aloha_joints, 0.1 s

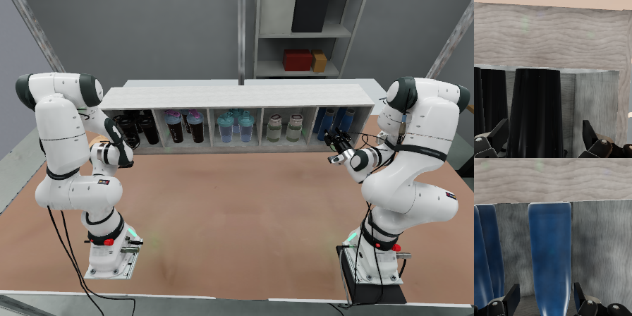R joints -19 33 8 -144 152 84 -2, 611 -510 162, 95 28 16, -29 96 0, 67. L joints 3 24 16 -150 -165 102 -10, 572 671 129, 99 8 -13, -8 100 -3, 87. Camera -441 -3 967, 71 2 -70, 2 -100 -1
[0.051, 0.420, 0.275, -2.614, -2.879, 1.777, -0.176, 0.98, -0.339, 0.574, 0.137, -2.513, 2.645, 1.473, -0.030, 0.75]

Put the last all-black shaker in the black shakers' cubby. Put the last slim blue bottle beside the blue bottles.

[0.083, 0.317, 0.285, -2.749, -2.791, 1.748, -0.123, 0.99, -0.386, 0.503, 0.126, -2.644, 2.586, 1.406, -0.051, 0.75]
